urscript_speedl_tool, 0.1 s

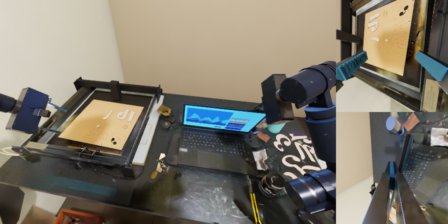R 377 436 510, 1 83 56, -1 56 -83, 0. L -474 502 504, 41 82 41, -7 47 -88, 92. Base. Camera 687, 0 66 75, 100 -1 0

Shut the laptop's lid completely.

speedl(in_tool([-0.007, 0.042, -0.008, -0.06, 0.00, 0.00]), a=5) # right
rq_move(255) # right
speedl(in_tool([0.000, 0.000, 0.000, 0.00, 0.00, 0.00]), a=5) # left
rq_move(1) # left
set_base([0.000, 0.000, 0.00])
